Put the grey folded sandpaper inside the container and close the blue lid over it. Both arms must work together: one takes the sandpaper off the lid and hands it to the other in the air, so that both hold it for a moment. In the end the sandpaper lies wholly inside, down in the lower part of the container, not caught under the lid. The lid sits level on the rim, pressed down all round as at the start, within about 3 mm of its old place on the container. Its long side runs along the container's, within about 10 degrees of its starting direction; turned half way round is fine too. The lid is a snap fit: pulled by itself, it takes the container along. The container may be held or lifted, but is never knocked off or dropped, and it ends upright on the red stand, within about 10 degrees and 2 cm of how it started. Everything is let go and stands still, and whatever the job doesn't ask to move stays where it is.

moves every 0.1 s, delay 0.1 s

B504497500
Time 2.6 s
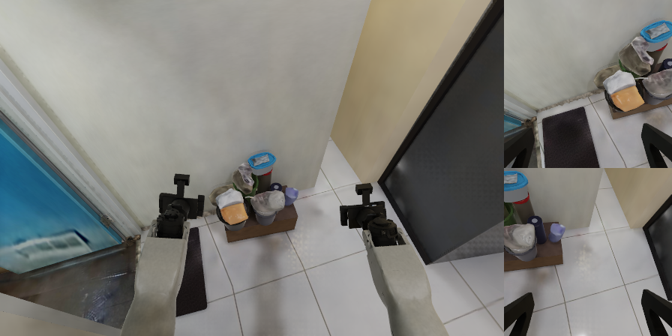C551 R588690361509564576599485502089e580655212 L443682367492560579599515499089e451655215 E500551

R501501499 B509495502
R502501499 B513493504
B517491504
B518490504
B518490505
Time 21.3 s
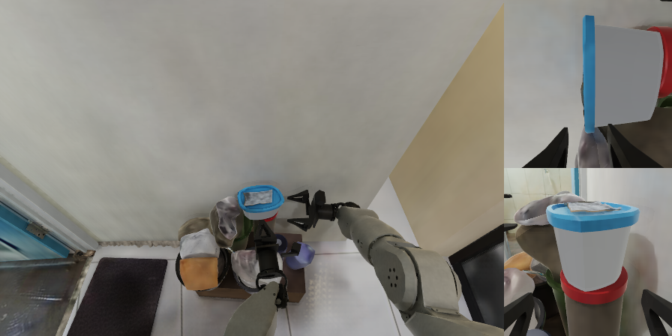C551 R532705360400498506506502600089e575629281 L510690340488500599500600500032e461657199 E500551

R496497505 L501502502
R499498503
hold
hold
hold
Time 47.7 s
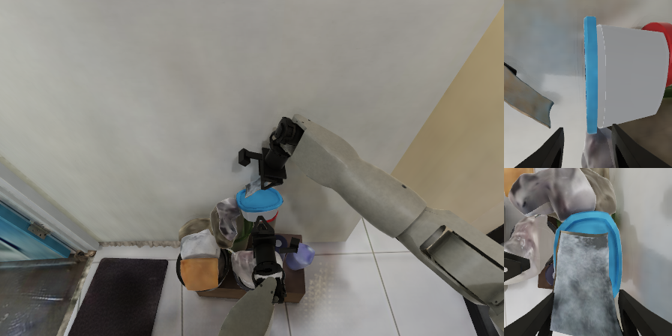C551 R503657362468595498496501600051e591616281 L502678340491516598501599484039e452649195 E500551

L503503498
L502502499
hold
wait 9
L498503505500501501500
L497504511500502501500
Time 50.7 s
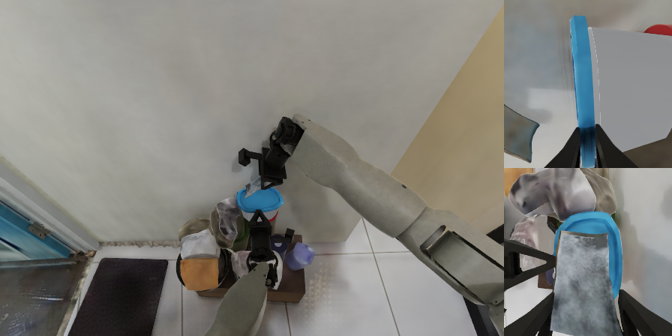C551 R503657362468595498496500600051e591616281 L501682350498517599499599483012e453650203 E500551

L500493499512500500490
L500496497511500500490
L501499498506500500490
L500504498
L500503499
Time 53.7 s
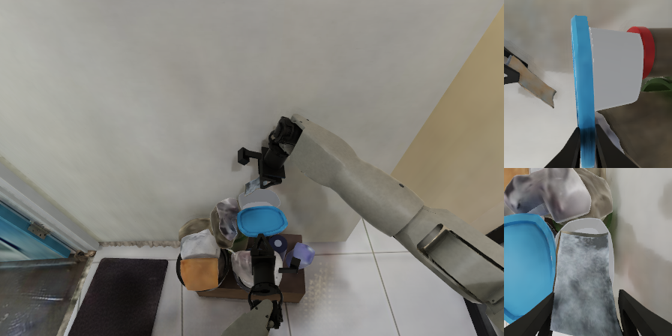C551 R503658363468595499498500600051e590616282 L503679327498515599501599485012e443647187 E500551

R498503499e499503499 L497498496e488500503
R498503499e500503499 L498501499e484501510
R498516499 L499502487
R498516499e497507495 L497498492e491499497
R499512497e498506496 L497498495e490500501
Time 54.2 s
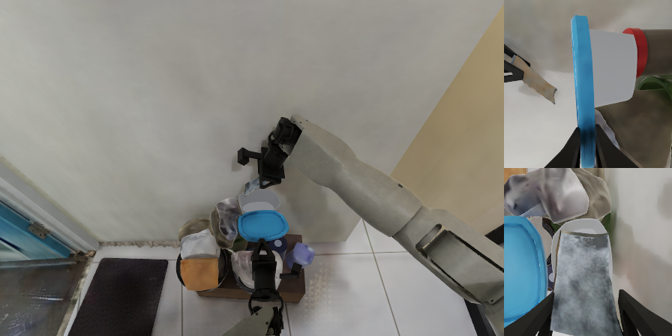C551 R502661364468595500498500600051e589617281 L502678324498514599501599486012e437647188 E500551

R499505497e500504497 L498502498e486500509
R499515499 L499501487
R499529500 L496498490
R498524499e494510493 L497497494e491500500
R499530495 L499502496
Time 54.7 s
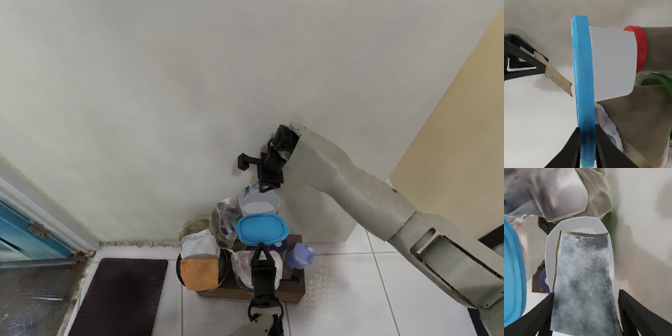C551 R503668364469595500498500600051e587619280 L502679319497514599500599486012e433646187 E500551

R498520497 L498502499
R498527498 L498499502
R499532499 L498499502
R498526499
R499526495
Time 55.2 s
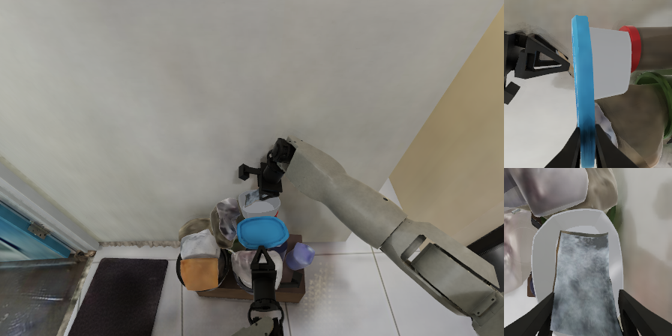C551 R503680364469595499498500600051e584622277 L502679319498514599500599486012e432645187 E500551

R498525498
R498524499
R498521498
R498516497
R498512498
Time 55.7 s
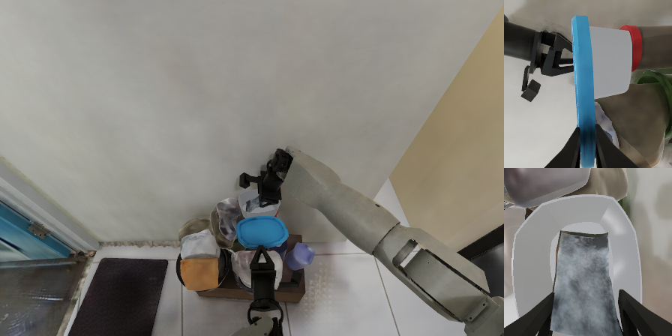C551 R503688364469595499498500600051e581624276 L502679319498514599500599486012e432645187 E500551

R498507499
R498504499
R498502499501500500514
R499502499501500500510
R499502499500500500505
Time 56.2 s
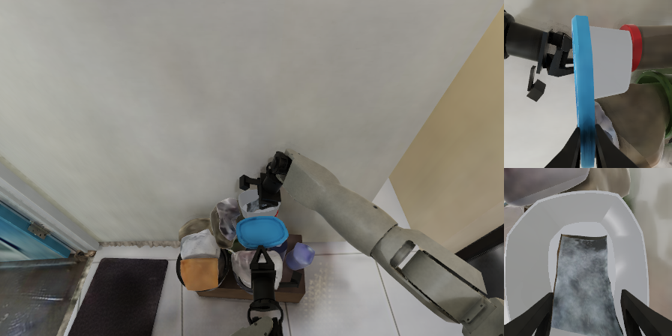C551 R502690364468595500498500600059e580625275 L502679319498514599500599486012e432645187 E500551

R500503499
hold
hold
R500496500
R500490500
R500478500
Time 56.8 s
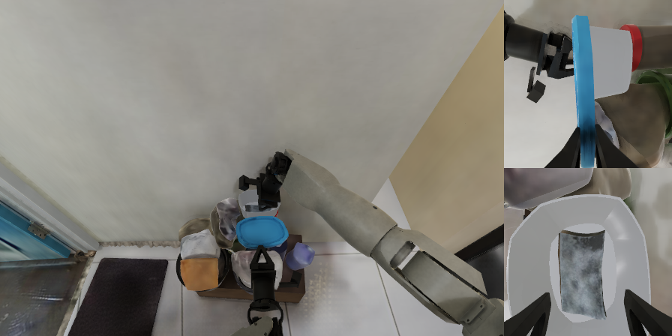C551 R502689363468595499498500600061e580625275 L502679319498514599500599486012e432645187 E500551

R501473500
R503477504
R503481505
R502484502
R502484501
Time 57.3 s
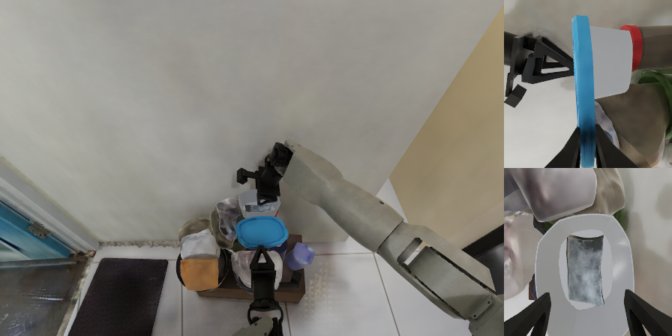C551 R501679363468595499497500600061e583623277 L502679319498514599500599486012e432645187 E500551

R502487502
R503490503
R502493502
R502494501
R502494501
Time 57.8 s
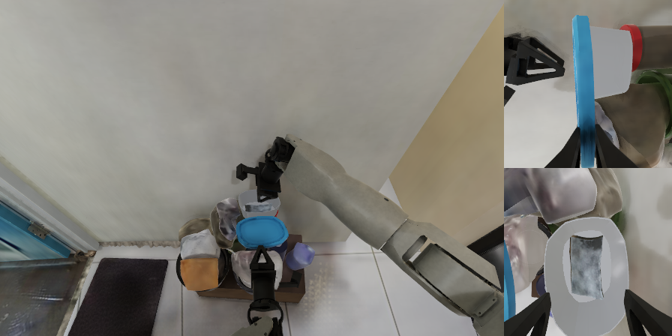C551 R501674362468595499497500600061e585622278 L502679319498514599500599486012e432645187 E500551

R502493502
R502492502
R502495502
R502498502e498504498
R502500502e497505497
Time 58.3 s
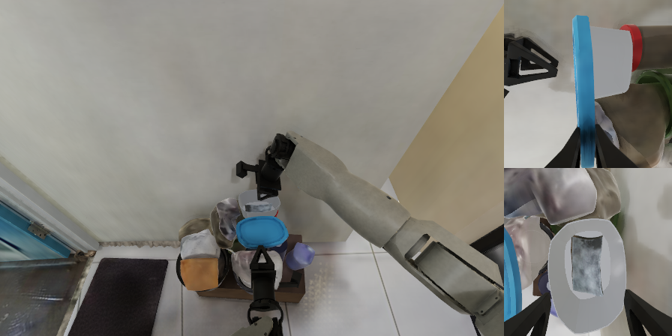C551 R501671363468595499497500600061e585621278 L502679319498514599500599486012e432645187 E500551

R500500501
R497503498
R497503497
R499502499
hold
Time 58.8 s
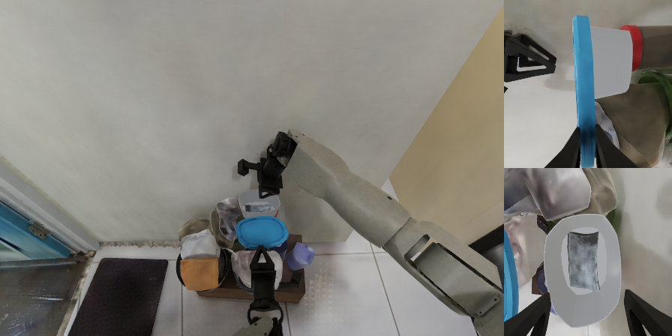C551 R502670364469595500498500600061e585622278 L502679319498514599500599486012e432645188 E500551

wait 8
R499501500500499498500 L500501509
R498501500500498496500 L500501518
R497499501501498493495 L500501531e522508510
R496496503502498492495 L499502538e528509512
R496495504502498493495 L503502531
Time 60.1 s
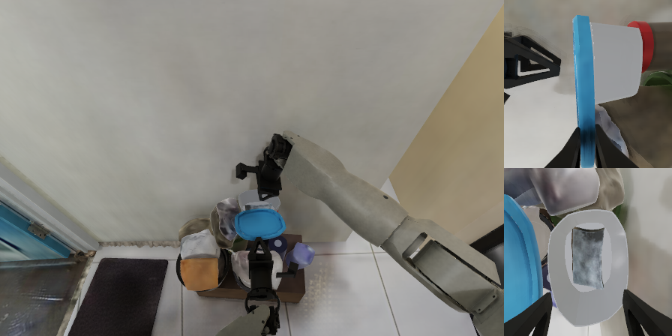C551 R502672362475597499495500600057e584620279 L499678327497513599499599487012e434647191 E500551

R496495503501498492495 L509503529
R497497502501498491495 L503503534e521507520
R497497502501498492495 L501502534e522506517
R496498503501498493495 L501501533
R497502503501497492495 L506504531498501500490
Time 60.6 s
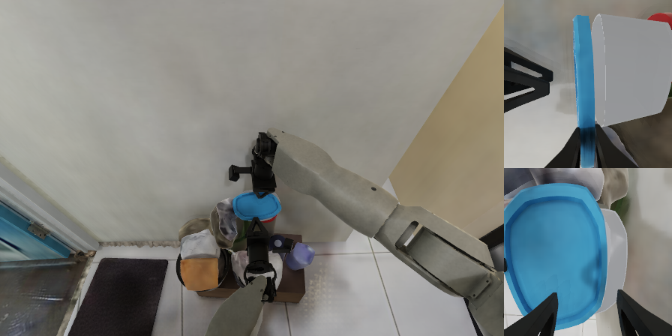C551 R501670362488599499491500600048e582616284 L499679343496513599499599487012e444649199 E500551

R498511504501498494495 L504507523497501500490
R497518503501499497495 L502508513497500500490e512503508
R499519503500500499495 L502509504e512503499
R500518500499500500495 L505510499497500499490
R500511499500500500495 L506510496497501499525
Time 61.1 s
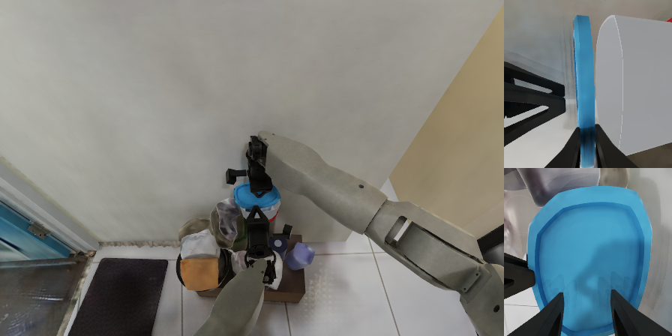C551 R501676364495600500489500599037e578615286 L499680352496516599499599484012e448650206 E500551

R498505499500500500495 L503507497498501499525
R498501500500500500495 L502505498499501500521
L502505498499501500505
L502505498
L502506498
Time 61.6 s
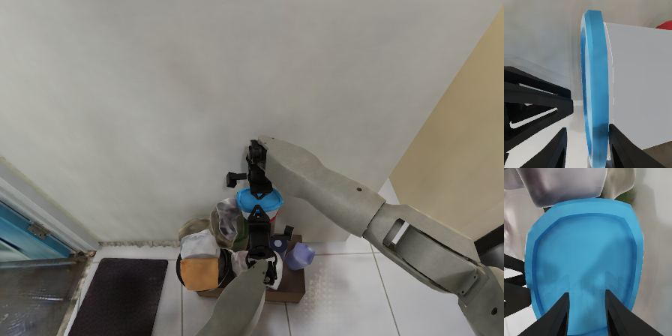C551 R500678363495600499489500599030e577616285 L500680352497516599499599484035e448650206 E500551

L501505498
L501504499
R500508501 L501501490
R500515501 L501499480
R500513499 L501501482
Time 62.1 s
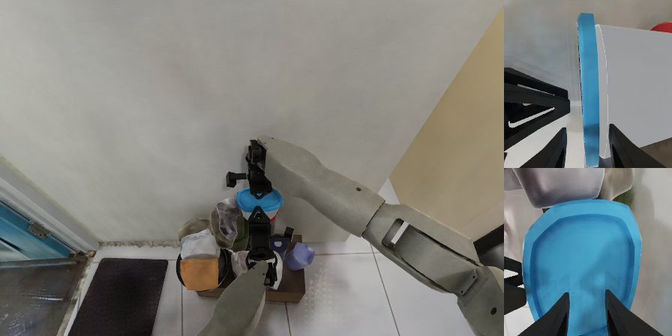C551 R500678364496600500489499599030e577616285 L501681350497517598500598483035e448650204 E500551

R500511497 L499506484504500500500e507501482
R500509497 L497508487508499501500e511501483
R500508498 L498508488508499501500
R500508498 L504511486504500500500
R500508498 L503507490504500499500
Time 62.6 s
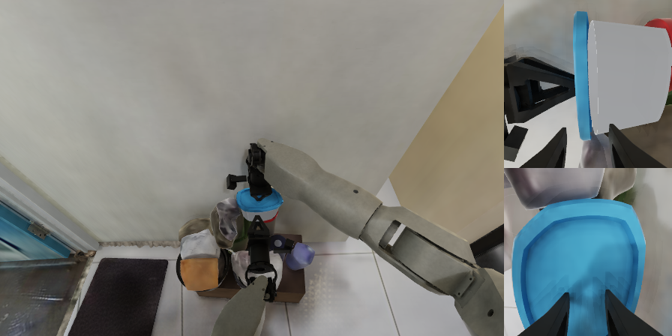C551 R500682364496600500489499599030e576617284 L500682342497509600498600491035e450650197 E500551

R500507498 L501504493504500500500
R500508498 L501504494503500500500
R500510498 L500504494503500500500
R500512498 L500505493504500500500
R501512498 L500505495
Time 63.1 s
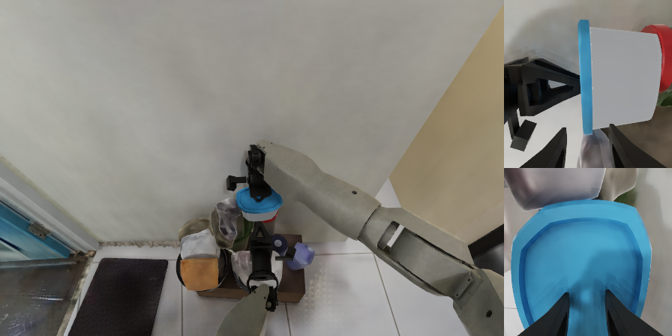C551 R500683364495600500489499599030e575618284 L501683338498501600498600499035e451649194 E500551

R501510498 L499504497
R502510497 L499502500
R502510497 Le505502498
R502510497 Le505502498
R503509497
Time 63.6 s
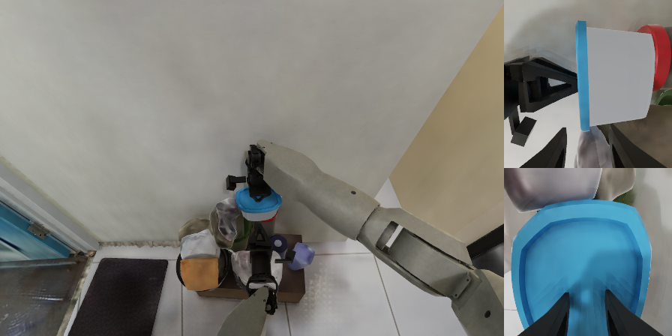C551 R499683364495600501489499599030e574618284 L500684338497501600499600499035e452649193 E500551

R502509497
R502508497
R502507497
R501504497
R501504497
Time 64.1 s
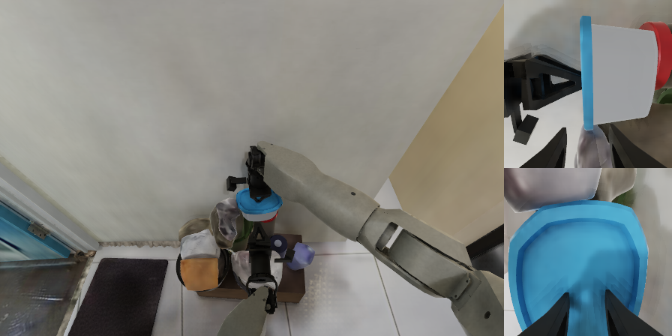C551 R500684364495600501489499599030e575618284 L501684338497501600499600499035e452649193 E500551

R500504498
R500504497
R500503498
R501504498
R500504498
R500504498
R501504498
R501504498
R501501498
R501498498
R500486498
R499474499
R500456504
R501442509
R501444512503501501500
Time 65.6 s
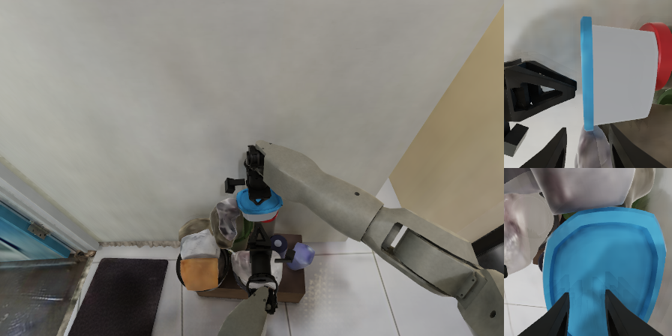C551 R499675359496600496488503599030e578616285 L501684338497501600499600499035e453649193 E500551

R501454513504501501500
R501475509
R501489505
R501495503
R500494504
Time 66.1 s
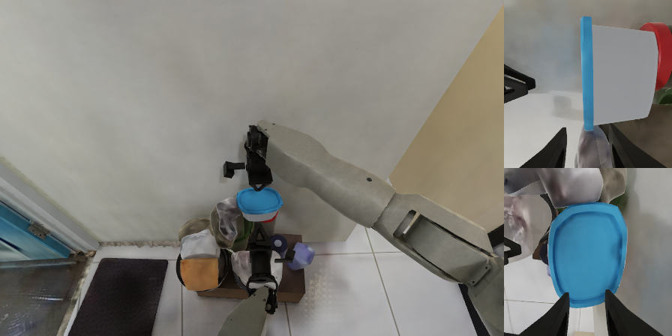C551 R499664362495600500489500599030e581612288 L501684338497501600499600499035e453649193 E500551

R501495504
R500497503
R500498502
R500499502
hold
hold
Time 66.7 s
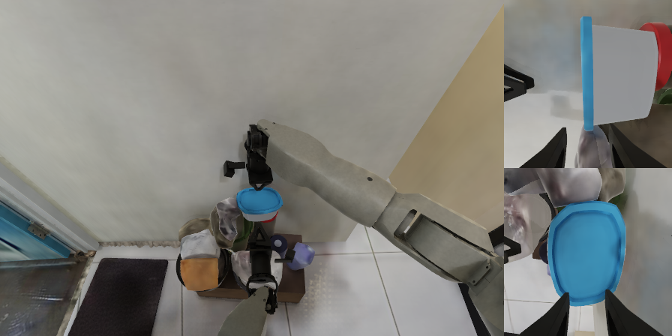C551 R499663362495600500489500599030e581611288 L501684338497501600499600499035e453649193 E500551

hold
hold
hold
hold
hold
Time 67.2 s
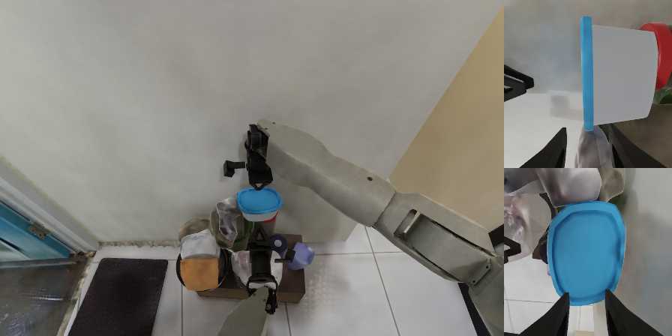C551 R499663362495600500489500599030e581611289 L501684338497501600499600499035e453649193 E500551

hold
hold
hold
hold
hold
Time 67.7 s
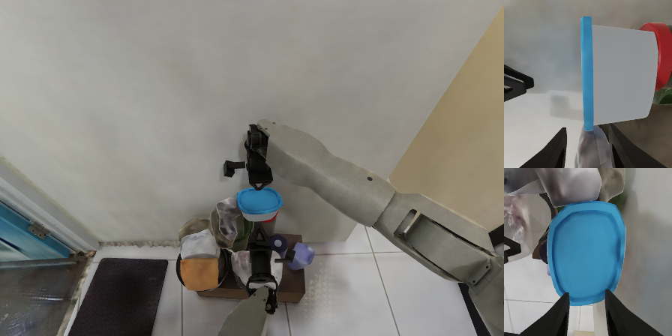C551 R499663362495600500489500599030e581611289 L501684338497501600499600499035e453649193 E500551

hold
hold
hold
hold
hold
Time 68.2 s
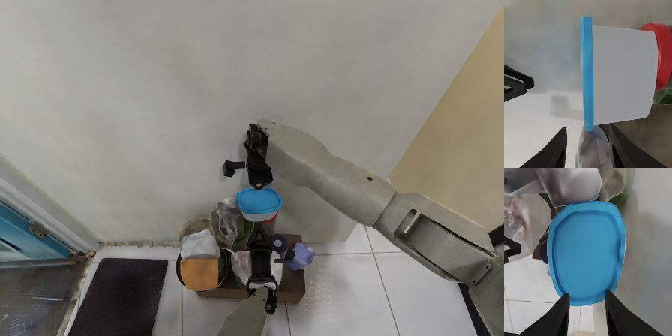C551 R499663362495600500489500599030e581611289 L501684338497501600499600499035e453649193 E500551

done
